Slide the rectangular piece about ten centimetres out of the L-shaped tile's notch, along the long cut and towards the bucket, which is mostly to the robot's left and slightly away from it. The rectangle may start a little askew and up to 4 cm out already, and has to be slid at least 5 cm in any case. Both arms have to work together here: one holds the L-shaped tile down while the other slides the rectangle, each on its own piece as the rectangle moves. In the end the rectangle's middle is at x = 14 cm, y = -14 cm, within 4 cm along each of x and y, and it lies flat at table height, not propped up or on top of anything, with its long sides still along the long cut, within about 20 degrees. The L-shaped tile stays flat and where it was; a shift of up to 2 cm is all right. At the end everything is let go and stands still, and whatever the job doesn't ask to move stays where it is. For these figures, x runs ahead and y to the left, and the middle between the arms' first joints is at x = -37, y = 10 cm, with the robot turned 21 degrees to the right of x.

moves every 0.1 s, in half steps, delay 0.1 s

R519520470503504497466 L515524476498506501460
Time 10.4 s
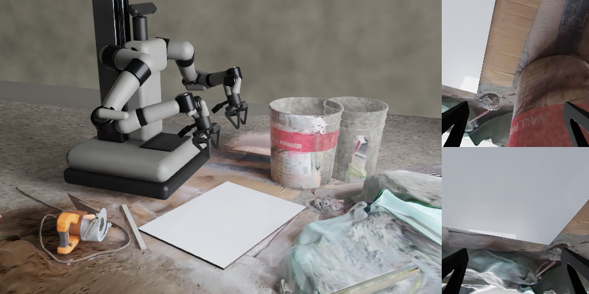C520 R494654660528596493533497594089e403616639 L522652739526595483532508594089e465618813

R541538443506506494466 L535548456498510501460
R562564406507512491479e538528523 L553574426494518502460e544530419
R578572396509512488500e559532530 L567582407492522501476e549536392
R581582387509514490500 L567592402492524501492
R583582397513514489500 L564594399490522501500
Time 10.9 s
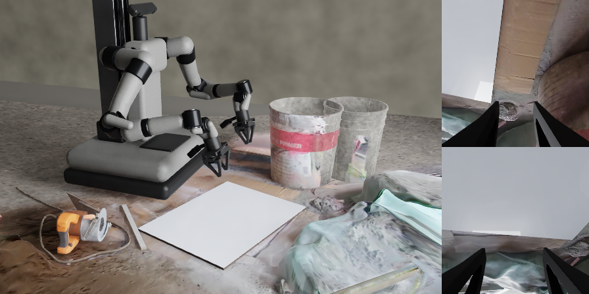C520 R507672637533594495543490590055e412620643 L534672723522594476548511587031e473623797

R577584412512512487500 L548598402489522504500e559474420
R574584421511510488500e584446481 L548604413490524501500e587426446
R559576439509510488500 L550592451495520498500
R545560442503510490500 L550570480499514496500
R540542469503506490500 L530550483499510496500
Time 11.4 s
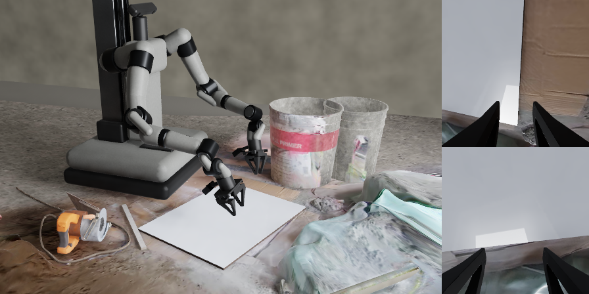C520 R519696616539592499552479583055e431616645 L543697706514593465561520577031e485618777

R531536498504502492500e581454520 L510540480497510499500
R515524514502500493500e536474506 L500532500e520464474
R501512515 L495522515
R496508508 L490516519
R482518504 L491518522
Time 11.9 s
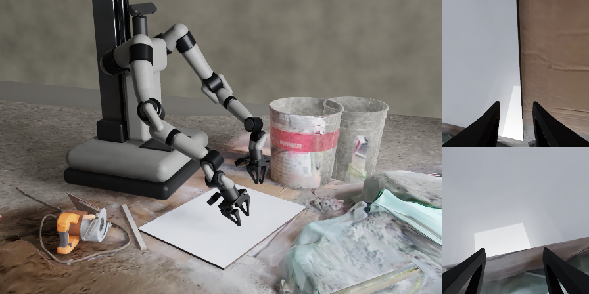C520 R523702618543590501552475582055e440610646 L541705704512592462565522573031e490611770

R482520509e494496494 L487520517e506484506
R490514508e498490494 L488516513e511478500
R496504499 L504508518
R504494492 L514502514502498495500
R499500498 L504510518
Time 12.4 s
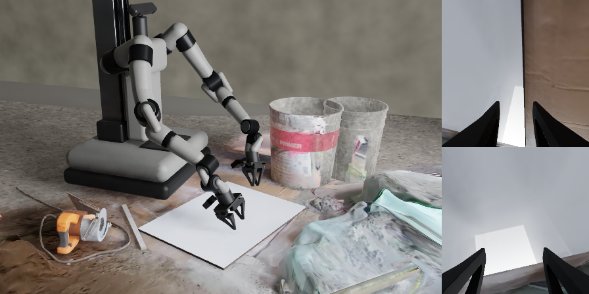C520 R518706619542591500553475581055e437611645 L538707704511592461565522572031e490609771

R499504509 L498512518e508484497
R493510509 L495514517e507482495
R491510505e502494499 L503508516
R495508504e504492499 L512500509
R498502501 L503504509
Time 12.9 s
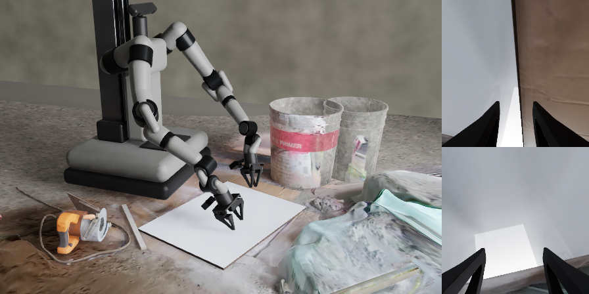C520 R517709622542591501552475582055e436611645 L536710706511592462565522572031e491608771

R504494494 L498510513
R501500497 L496512512e503490497
R503502501 L492510507e502490495
R499504504 L501506508
R496506508 L512502509
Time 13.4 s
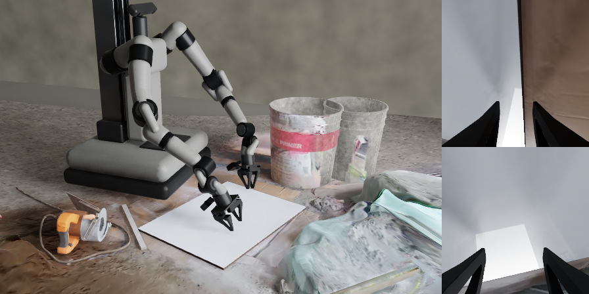C520 R516709622542591500553475581055e435611644 L533712707510592462566522572031e491607772

R494508508 L504506511
R494508506 L500510513
R493508505 L500512517
R495506504 L498512518
R496506506 L498512518
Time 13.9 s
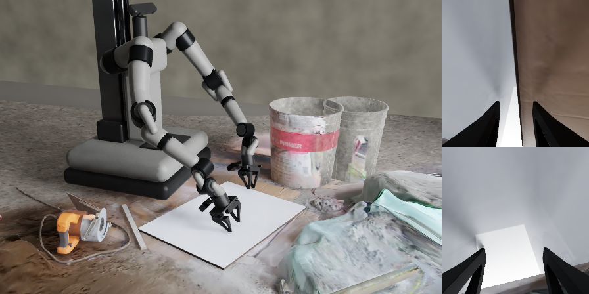C520 R515711623542591500552475581055e434612644 L533713708511592462565522573031e491607772

R494508506 L498512518
R492510507 L498510513
R490514508 L495514517e502496499
R486516509 L494516519e500496500
R485518512 L492516520
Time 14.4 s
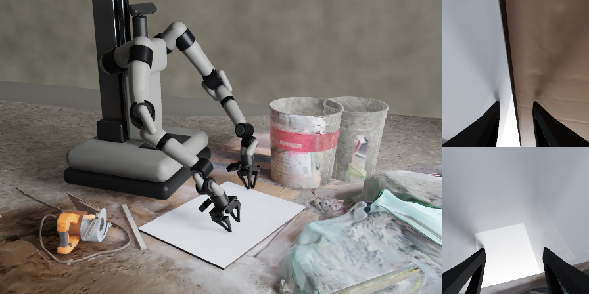C520 R515711623543590500552475582055e433612644 L533713709513591461565522572031e490607773

R483520512 L491518522
R484520514 L490518520
R486520514 L490518519
R486520514 L491518518
R482520510 L491518518
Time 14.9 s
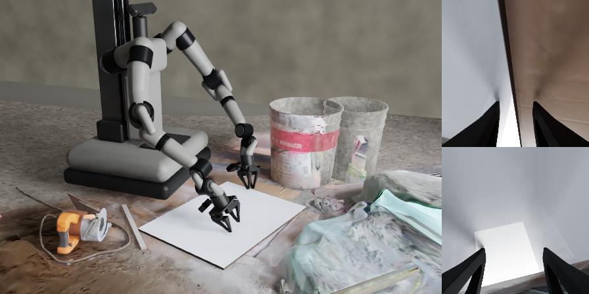C520 R515711623544590500552475582055e433612644 L533713709513591460565522572031e491607773

R482520510 L491518518
R482520510 L491518518
R482520510 L490518520
R482520510 L490518520
R482520510 L491518518
R493502505 L496504508
R503486497 L504488499
R509486490 L485492482504498501523
R512488481 L470500464504500499523
R509492488 L465500459502500499514
R507494513 L465498461
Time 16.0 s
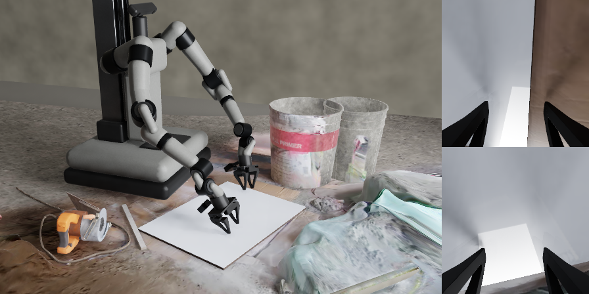C520 R514710618542591498554477581055e434611644 L528713704512592463565521574052e491606773

R501496515 L481498477
R493504509 L478494474
R487508505 L472492463
R490508508 L468490456
R496504508 L464488453495504504500
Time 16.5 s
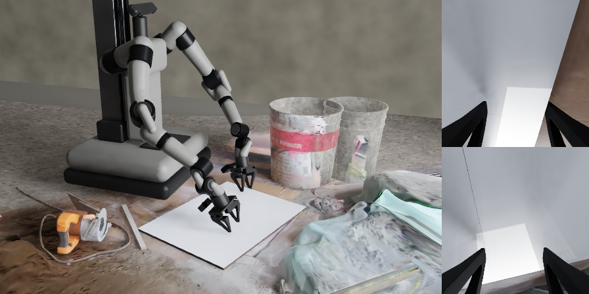C520 R514710621542591500553475581055e433611643 L528713704516593468563515576055e490607773

L461486448493506505500
L460486446491506505500
L459486442489506506500
L461484442489504506500
L458484441490504508500
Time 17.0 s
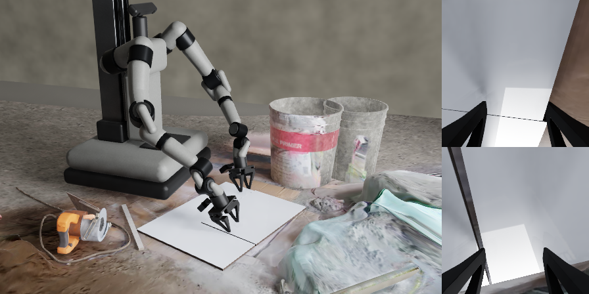C520 R514710621542591500552475582055e433611643 L526712703517594469563514576055e490607773

L458484441490506508500
L463486443489506506500
L463486443489506506500
L463486443489506506500
L463486443489506506500
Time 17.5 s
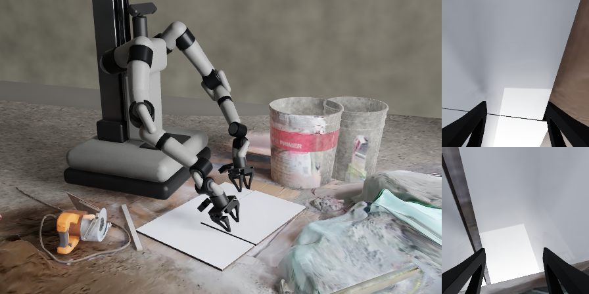C520 R514710622542591500552475582055e433611643 L526712702517594470563514577055e490607773

L463486443489506506500
L463486443489508506500
L461486444487508507500
L463486443487506507500
R490502501 L478490467487508507500
R478504504 L494496489489508506500
R475510502 L509504507491506505476
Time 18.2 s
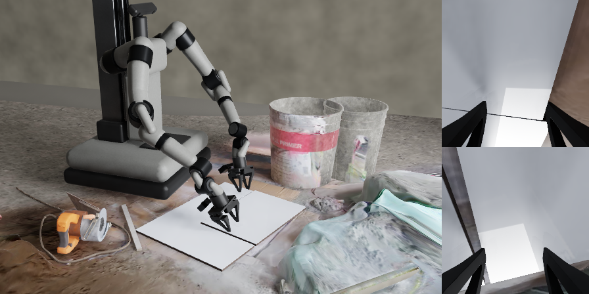C520 R513710622543590500552475582055e432611643 L525712702515593468564516576055e490607773

R480514498 L523512524495502504476
R491510505 L511512513496502501487
R497508510 L496508501
R503506514 L496508506
R508504516 L496512512
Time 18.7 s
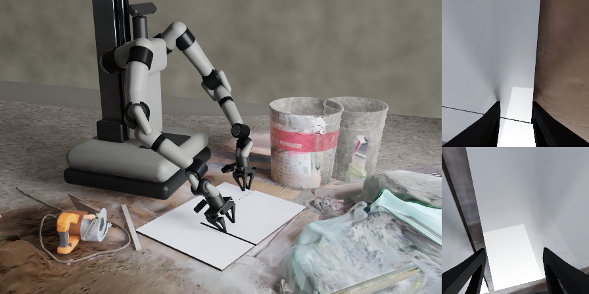C520 R510713623542591500552476582055e428612642 L527713704512592463564521574030e490607773

R519496523 L494514513
R523492528 L493516515
R524490532 L490516514
R528486539 L490516514
R536486547505496496500 L491514512
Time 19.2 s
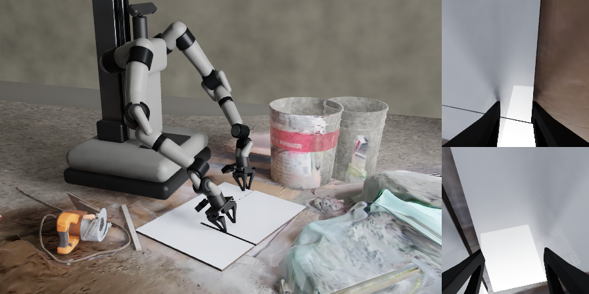C520 R510712624540592496554480582056e428612642 L527713704513591461564522573030e490607773

R540486554507496495500 L490514514
R542488559509496495500 L491514512
R547488568511494494500 L492516513
R552486575510494492500 L491514512
R500500500500500500500 L500500500500500500500
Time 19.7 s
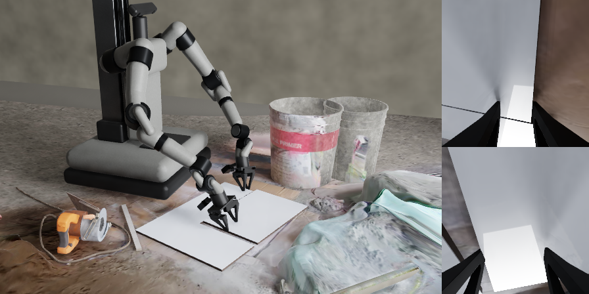C520 R512712627538592494556482581056e429613643 L527713704513591461564522573030e490607774

R500500500
hold
R503498503 L502504506
R503500503 L502504506
R508498512507496495500 L499506509506500498500
R512496517512492492500 L498508511508500499500
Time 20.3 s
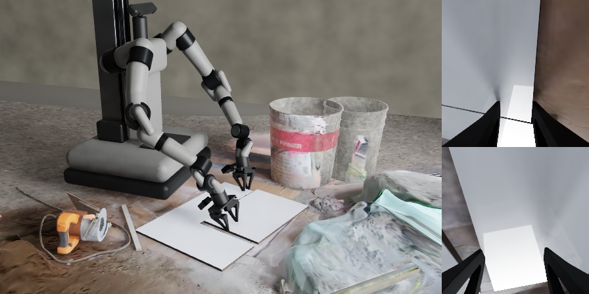C520 R513712627539592495555481581056e429613643 L527713704513591461564522573030e490607774

R520492527510494492500 L496510512508500499500
R526490533505498496500 L495512515506500500500
R528486539 L496512514
R533484546505496496500 L496512512
R538484553507494495500 L495510510
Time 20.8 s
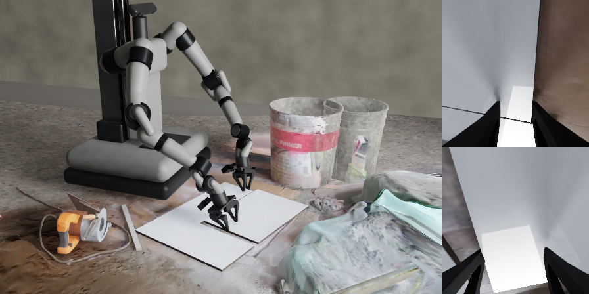C520 R513713628539592496555481581056e429613643 L527713704513592462565521573030e490607773

R540484554509496495500 L495510510
R544484559508496493500 L495510510
R548484566510494492500 L495510510
R549484568510494492500 L495510510
R547486566510494492500 L494508508
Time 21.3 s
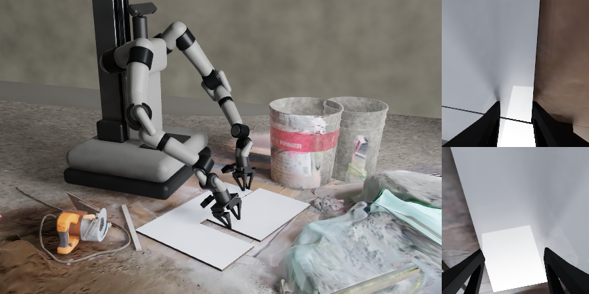C520 R515712632539592495555481581057e430614644 L527713704513592462565521573030e490607773

R545486561509494495500 L494510508
R544486559507496495500 L495510510
R544484559506496494500 L495510510
R544484559508494493500 L494508508
R545484561508494493500 L494508508
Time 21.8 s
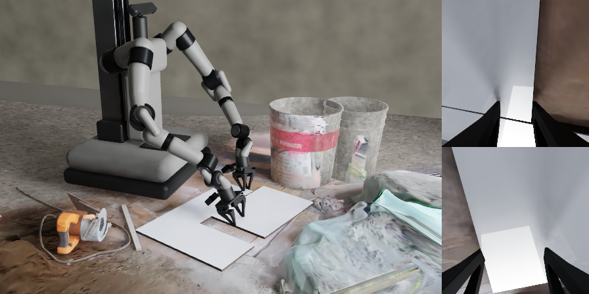C520 R519712637538592495555481581057e433615646 L527713704513592462565521573030e490607773

R546484560508494493500 L495510510
R544484559508496493500 L496510512
R543484555506496494500 L496510512
R543484555506496494500 L495510510
R545482556506496494500 L495510510
